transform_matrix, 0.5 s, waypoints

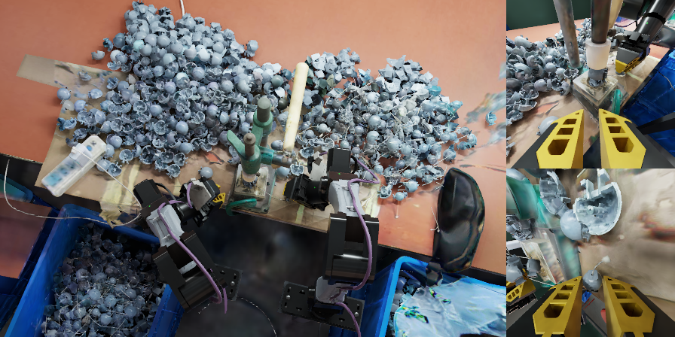R 264 -22 26, 0 62 -78, -4 -78 -62, 23. L 209 160 83, 68 -63 -38, -67 -74 1, 15. Camera -111 -4 1378, 30 7 -95, 24 -97 0
right matrix: 0.999 -0.044 0.004 0.264 -0.037 -0.782 0.622 -0.022 -0.024 -0.621 -0.783 0.026; gripper: 0.023
left matrix: 0.287 -0.674 0.681 0.209 -0.253 -0.739 -0.625 0.160 0.924 0.007 -0.382 0.083; gripper: 0.015

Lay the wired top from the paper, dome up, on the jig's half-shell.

right matrix: 0.999 -0.047 0.018 0.264 -0.048 -0.787 0.615 -0.025 -0.015 -0.615 -0.788 0.023; gripper: 0.018
left matrix: 0.284 -0.674 0.682 0.210 -0.251 -0.738 -0.626 0.160 0.925 0.006 -0.379 0.083; gripper: 0.014
